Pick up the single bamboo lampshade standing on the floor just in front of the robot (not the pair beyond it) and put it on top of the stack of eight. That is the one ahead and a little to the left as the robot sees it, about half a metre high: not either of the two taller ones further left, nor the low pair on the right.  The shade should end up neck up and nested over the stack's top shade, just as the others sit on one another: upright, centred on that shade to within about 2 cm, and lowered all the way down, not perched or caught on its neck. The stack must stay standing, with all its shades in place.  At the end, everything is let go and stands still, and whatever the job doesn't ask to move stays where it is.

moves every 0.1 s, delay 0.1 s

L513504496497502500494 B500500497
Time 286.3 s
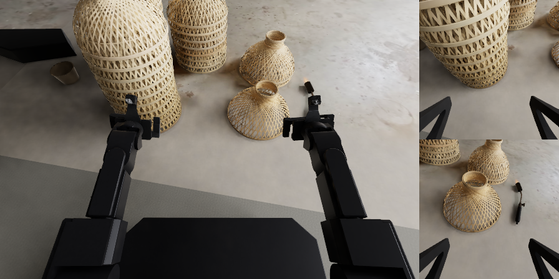C560 R574634347512554583599483497099e576609229 L436634348492554584599515500099e428610230

R500498501 L528509490493504499493
R500498501 L542511486491505499489
R500498502 L551511484491506498493
R500498502 L556514481490507498489
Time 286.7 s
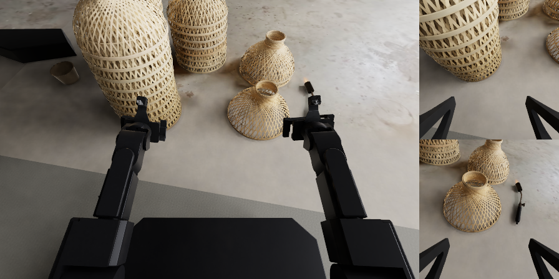C560 R574634347512554583599483497099e576609229 L446637345495562578599515495087e431610231

R500498501 L554516480488507499493
L556515480488507498489
L556515481489507498493
L556516480488507498489
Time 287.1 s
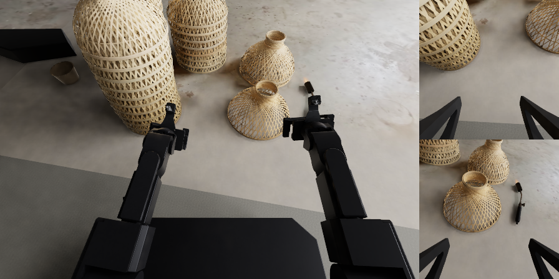C560 R574634347512554583599483497099e576609229 L466643338502574567598512484072e440612231

L555518479487507498493
L554518480488507498489e515500509
L552517481489507499493e512499513
L547514486490508499489
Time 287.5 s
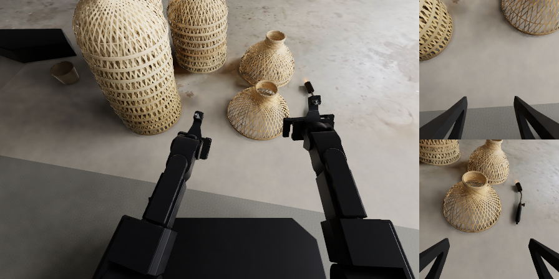C560 R574634347512554583599483497099e576609229 L486650329509584553596506474057e448612233

L541510490491506499493
L535507492493504498489
L531506492494504499493e506497514
L517504495496502500500e499498511
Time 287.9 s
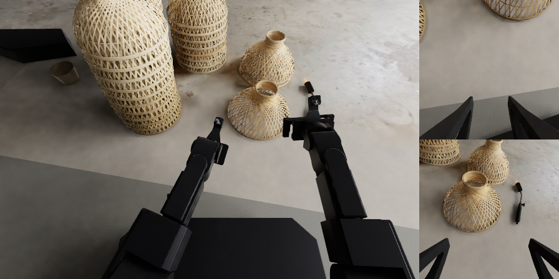C560 R574634347512554583599483497099e576609229 L501654324514590542595501467042e453612236

L507500501500503501500
L497501501
L497501501
hold
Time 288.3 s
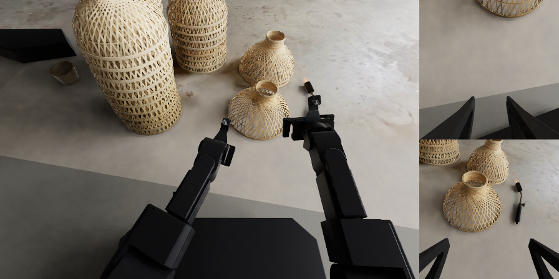C560 R574634347512554583599483497099e576609229 L505655323515590540594500465040e453612239

hold
hold
hold
hold
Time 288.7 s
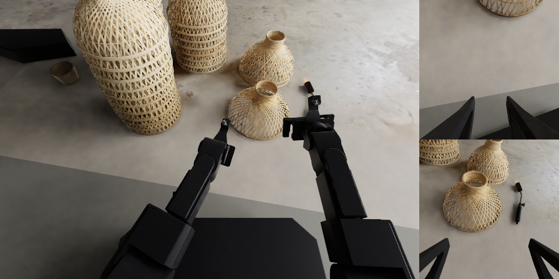C560 R574634347512554583599483497099e577609229 L504655323515590540594500465040e453612239

B505500497
B510501494
B515501492
B519501491
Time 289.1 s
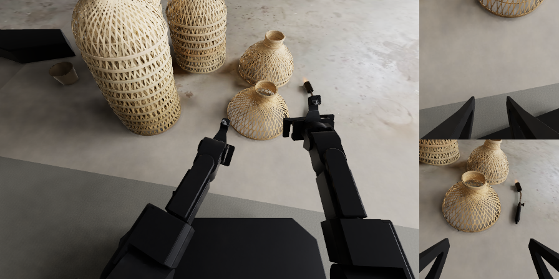C560 R574634347512554583599483497099e576609229 L504655324515590540594500465040e453612239

B521502491
B521502490
B521502490
B520502490
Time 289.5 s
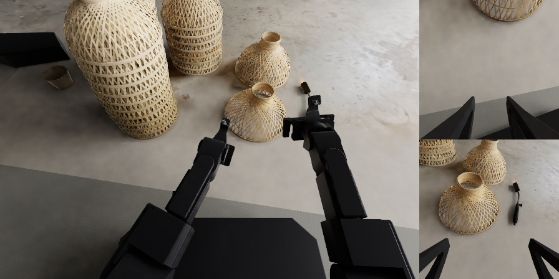C560 R574634347512554583599483497099e577609229 L504655324515590540594500465040e453612239

B520502490
B520502490
B520502490
B521503490
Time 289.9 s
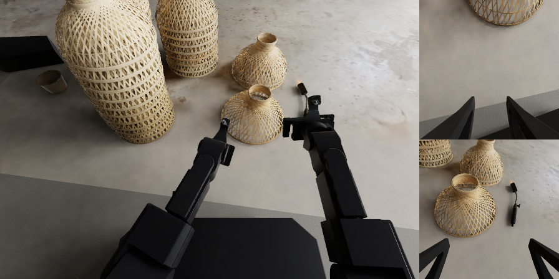C560 R574634347512554583599483497099e576609229 L504655324515590540594500465040e453612239

B521503490
B521503490
B521502490
B520502490
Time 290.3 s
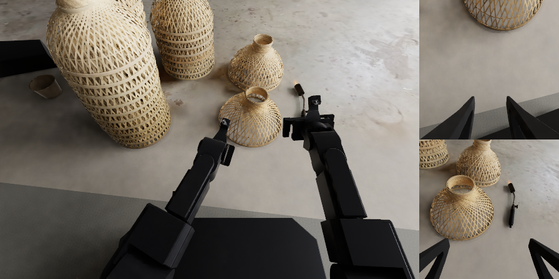C560 R574634347512554583599483497099e577609229 L504655324515590540594500465040e453612239

B520502490
B520502490
B520502490
B520502490
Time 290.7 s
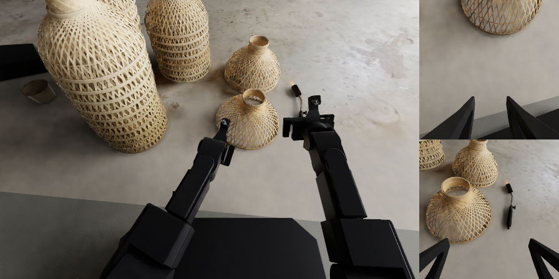C560 R574634347512554583599483497099e576609229 L504655324515590540594500465040e453612239

B520502490
B520502490
B521502491
B521502490
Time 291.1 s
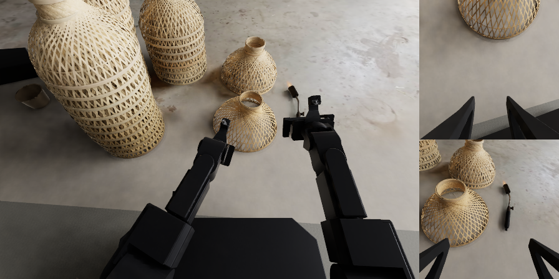C560 R574634347512554583599483497099e576609229 L504655324515590540594500465040e453612239

B521502490
B521501490
B521501490
B520501490
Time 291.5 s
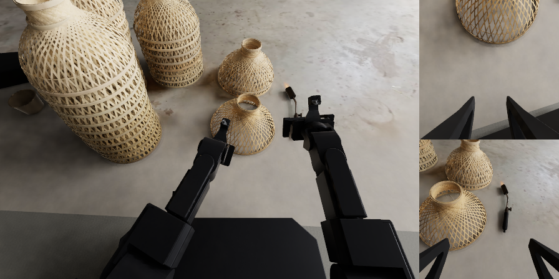C560 R574634347512554583599483497099e577609229 L504655324515590540594500465040e453612239

B520501490
B520501490
B521501490
B521501490
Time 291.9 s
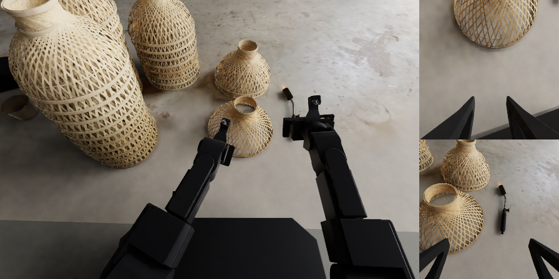C560 R574634347512554583599483497099e577609229 L504655324515590540594500465040e453612239

B521500490
B521500490
B521500490
B521500491
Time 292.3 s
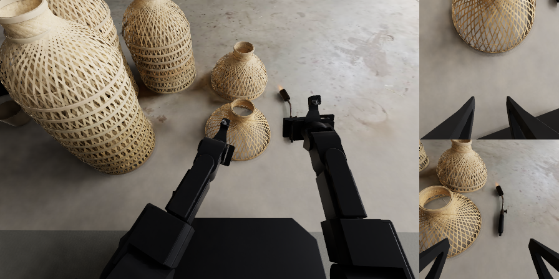C560 R574634347512554583599483497099e576609229 L504655324515590540594500465040e453612239

B520501490
B520501490
B520501490
B521501490
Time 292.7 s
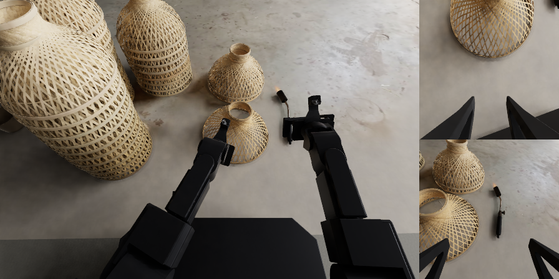C560 R574634347512554583599483497099e577609229 L504655324515590540594500465040e453612239

B521500490
B521500490
B521500490
B521501490
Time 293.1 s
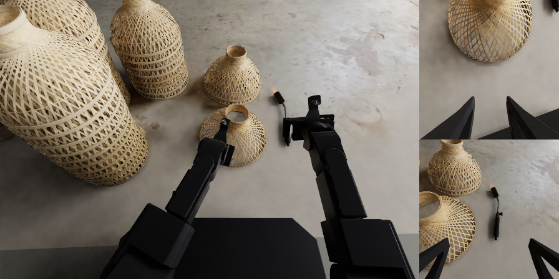C560 R574634347512554583599483497099e576609229 L504655324515590540594500465040e453612239

B521501490
B521501490
B521501490
B520500490
